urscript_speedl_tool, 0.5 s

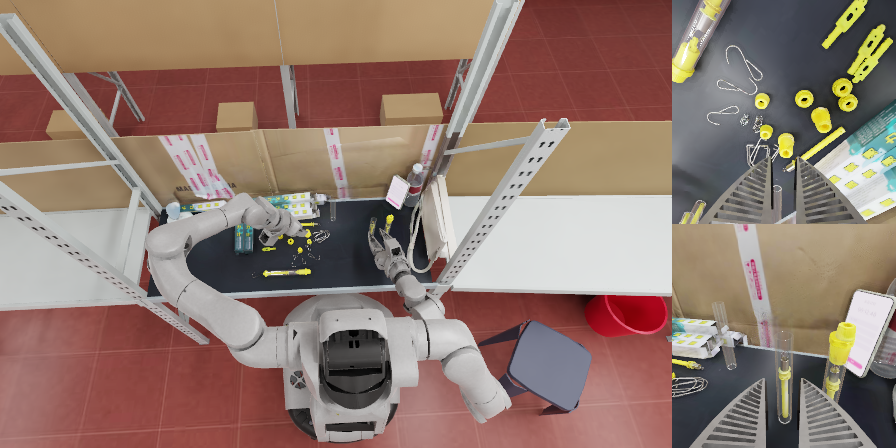R 151 1350 665, -28 42 86, 95 0 31, 34. L -126 1375 695, 32 90 29, -68 1 73, 24. Camera 1453, 0 89 46, 100 0 0

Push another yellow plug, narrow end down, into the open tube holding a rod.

speedl(in_tool([0.000, 0.000, 0.000, 0.00, 0.00, 0.00]), a=5) # right
rq_move(181) # right
speedl(in_tool([0.000, 0.000, 0.023, 0.00, 0.00, 0.00]), a=5) # left
rq_move(201) # left
